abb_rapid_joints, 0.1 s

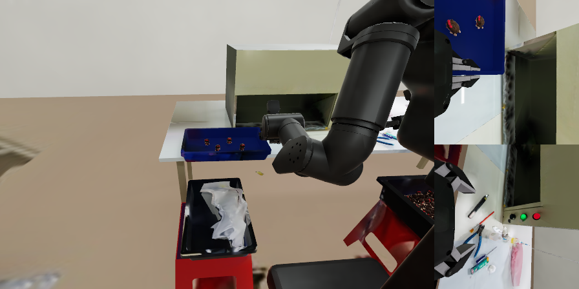R joints 32 -8 -2 -137 -6 46 5, 361 -226 107, 81 13 -58, 15 -99 -1, 107. L joints 23 21 3 -119 23 37 7, 402 297 49, 80 -1 -60, -2 -100 0, 12. Camera -414 577 495, 86 -6 -51, -7 -100 0
T_ROB_R: MoveAbsJ [31.5,-8.0,-2.4,-136.9,-5.8,45.7,5.4], vmax, fine, tool0;
T_ROB_R: g_MoveTo 106.6;
T_ROB_L: MoveAbsJ [23.4,20.5,3.4,-119.0,22.5,36.9,7.3], vmax, fine, tool0;
T_ROB_L: g_MoveTo 12.2;

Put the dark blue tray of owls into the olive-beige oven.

T_ROB_L: MoveAbsJ [22.6,19.9,0.2,-119.7,22.4,37.6,9.8], vmax, fine, tool0;
T_ROB_L: g_MoveTo 0.0;
